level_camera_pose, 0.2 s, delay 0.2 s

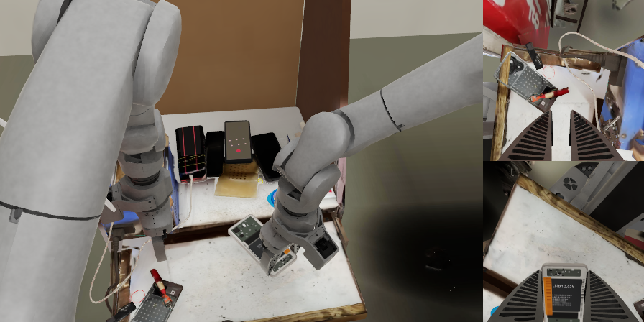R 64 804 473, -7 99 14, -77 4 -63, 69. L -193 793 492, -4 100 -2, -27 1 96, 27. Camera 906, -2 73 69, 100 2 0
R516701368493599514423504437069 L452698373496600498473501596027

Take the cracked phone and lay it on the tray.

R519706366493598517414503449062 L447702369493600497466500594027
